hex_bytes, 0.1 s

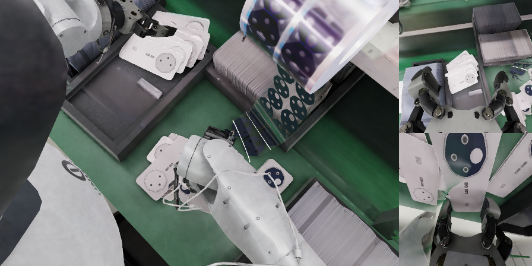R 19 905 161, 0 100 0, 93 0 -36, 71. L -92 719 523, 64 56 52, 62 2 -78, 120. Camera 965, 0 95 32, 100 0 0

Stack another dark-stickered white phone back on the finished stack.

86C9058088007FF8BA770800800800800800800000
